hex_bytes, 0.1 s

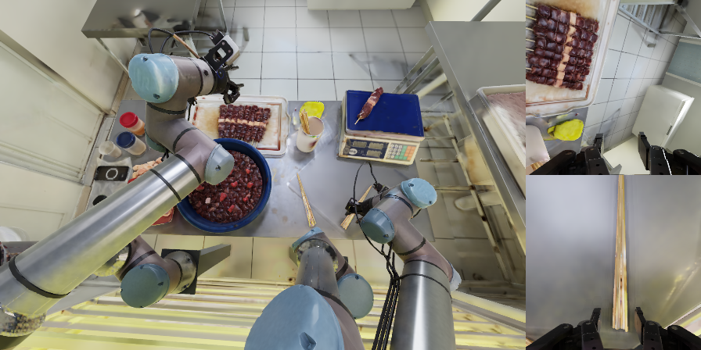R 355 759 56, -11 99 -13, 76 0 -65, 44. L -88 444 459, 37 64 67, -23 -64 74, 44. Camera 812, -2 95 30, 100 2 0

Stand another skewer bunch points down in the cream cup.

8188168B08008008007E780080080080080080080D
